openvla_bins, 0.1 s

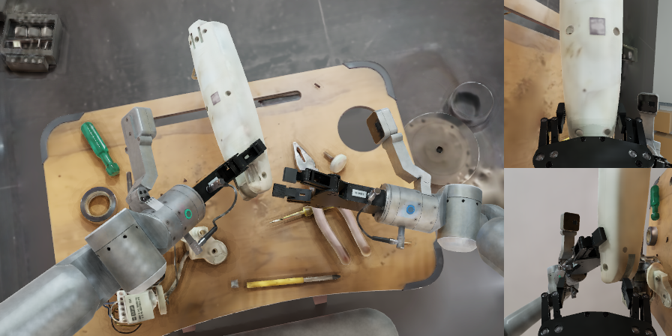R 50 22 879, -97 -20 -10, -16 30 94, 69. L -15 -14 915, 50 -43 75, 63 -41 -66, 61. Camera 991, 0 -29 -96

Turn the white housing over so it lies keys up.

128 128 127 126 126 130 255 127 128 125 132 139 124 73
